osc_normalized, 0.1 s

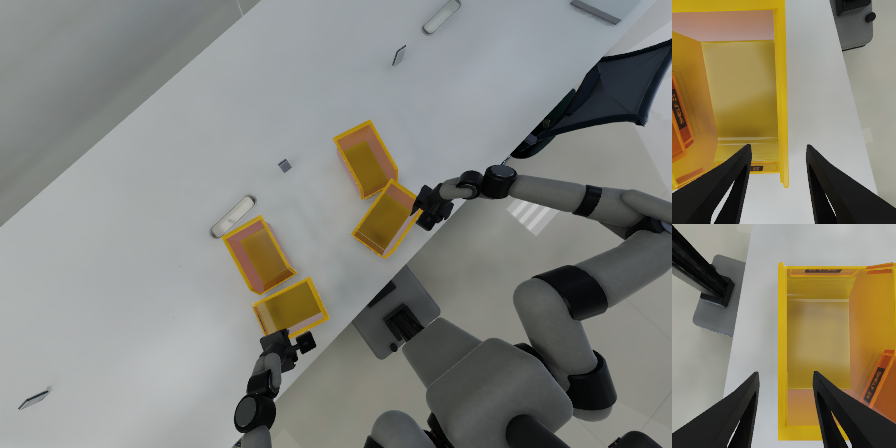R 319 -201 182, -16 46 -87, 95 32 0, 44. L 252 336 173, -5 -19 -98, -98 21 1, 44. Camera 378 74 965, 9 -7 -99, -58 -81 0

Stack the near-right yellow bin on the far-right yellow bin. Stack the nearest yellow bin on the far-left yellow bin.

[-0.004, 0.002, -0.012, 0.004, 0.000, 0.004, 0.00, -0.009, -0.002, -0.001, 0.001, 0.002, 0.015, -0.01]
